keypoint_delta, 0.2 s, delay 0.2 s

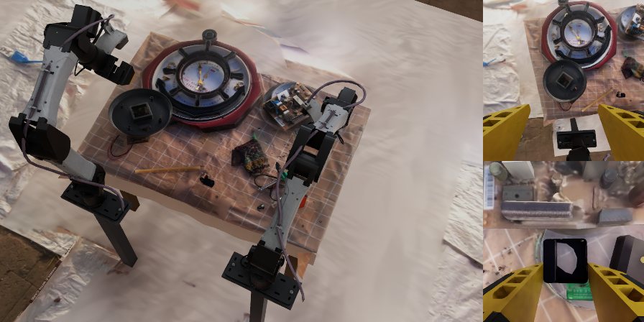R 241 1259 920, -27 88 38, 82 0 58, 56. L -361 967 927, 23 88 42, 86 2 -51, 93. Camera 1281, 0 84 54, 100 0 0

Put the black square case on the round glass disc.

R500503503490500492512500508 L500500500504500498497500502
